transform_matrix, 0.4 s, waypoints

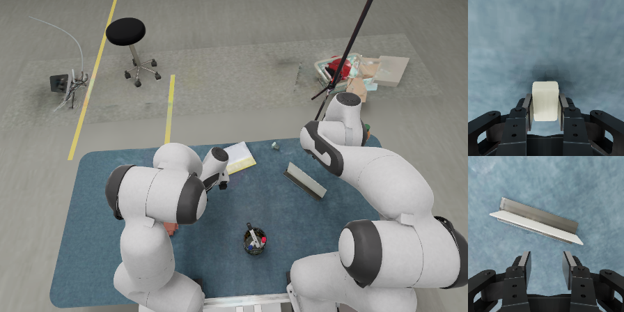R 428 -327 255, 0 0 -100, -48 -88 0, 32. L 403 178 31, -7 37 -93, -98 -18 0, 24. Camera -108 28 1192, 52 -2 -85, -7 -100 -2
right matrix: 0.877 -0.480 0.002 0.428 -0.480 -0.877 0.000 -0.327 0.002 -0.001 -1.000 0.255; gripper: 0.032
left matrix: 0.163 -0.984 -0.065 0.403 -0.913 -0.176 0.367 0.178 -0.373 0.000 -0.928 0.031; gripper: 0.024

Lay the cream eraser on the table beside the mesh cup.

right matrix: 0.877 -0.480 0.004 0.428 -0.480 -0.877 0.001 -0.327 0.003 -0.002 -1.000 0.255; gripper: 0.033
left matrix: 0.295 -0.947 -0.127 0.370 -0.878 -0.321 0.354 0.093 -0.376 0.007 -0.927 0.083; gripper: 0.000
